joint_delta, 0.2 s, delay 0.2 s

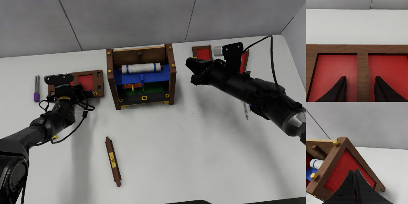R joints 10 106 -64 -75 -30 85, 477 -131 218, 71 60 -38, 43 -79 -44, 0. L joints -11 129 -69 -34 -19 24, 529 244 28, 76 4 -65, 4 -100 -1, 31. Camera 156 6 760, 37 -4 -93, -9 -100 1

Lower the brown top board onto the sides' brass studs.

R500500500500500500501 L500502497501501499501
